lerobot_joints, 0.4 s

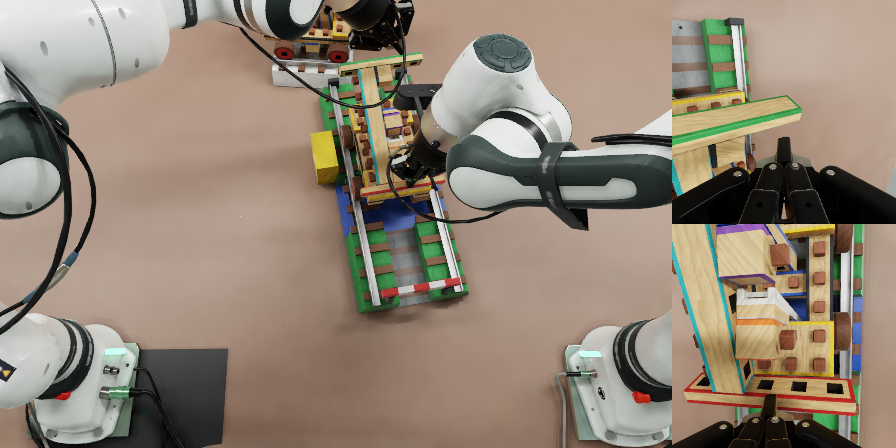R joints 71 -6 -20 -138 9 140 35, 305 -111 207, -2 19 -98, 16 -97 -19, 0. L joints -30 29 -20 -86 -15 139 -45, 523 -88 309, 7 -55 -83, 13 -82 55, 0. Camera -93 19 1035, 35 1 -94, 0 -100 -1
{"right_j1.pos": 71.3, "right_j2.pos": -6.2, "right_j3.pos": -20.4, "right_j4.pos": -138.1, "right_j5.pos": 8.8, "right_j6.pos": 140.4, "right_j7.pos": 35.2, "right_grip.pos": 0, "left_j1.pos": -30.3, "left_j2.pos": 29.5, "left_j3.pos": -19.8, "left_j4.pos": -85.7, "left_j5.pos": -15.3, "left_j6.pos": 139.4, "left_j7.pos": -44.7, "left_grip.pos": 0}

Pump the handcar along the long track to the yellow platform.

{"right_j1.pos": 71.4, "right_j2.pos": -2.8, "right_j3.pos": -21.7, "right_j4.pos": -136.8, "right_j5.pos": 14.4, "right_j6.pos": 142.1, "right_j7.pos": 29.2, "right_grip.pos": 0, "left_j1.pos": -30.8, "left_j2.pos": 29.6, "left_j3.pos": -18.7, "left_j4.pos": -84.3, "left_j5.pos": -13.9, "left_j6.pos": 138.2, "left_j7.pos": -46.2, "left_grip.pos": 0}
